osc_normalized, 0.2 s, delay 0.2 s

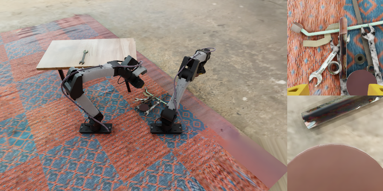R 469 -468 91, 39 9 -92, 22 -98 0, 77. L 219 -52 207, 41 -49 -76, -79 -62 -3, 44. Camera -741 -84 990, 73 0 -68, 0 -100 0

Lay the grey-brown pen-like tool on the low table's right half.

[0.005, 0.010, -0.182, 0.010, 0.037, 0.001, -0.58, 0.005, 0.006, 0.003, -0.001, -0.013, 0.009, 0.06]
